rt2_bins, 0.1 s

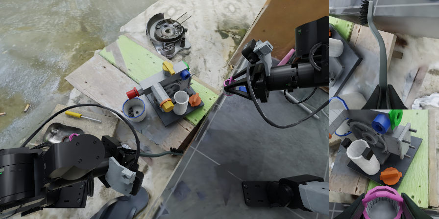R 290 -190 320, 25 73 -64, 86 -48 -20, 35. L 105 80 258, 25 -63 -74, -83 25 -50, 7. Camera 54 0 692, 39 0 -92, 0 -100 0

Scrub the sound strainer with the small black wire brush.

0 129 138 132 134 117 136 255 128 141 131 125 135 140 255
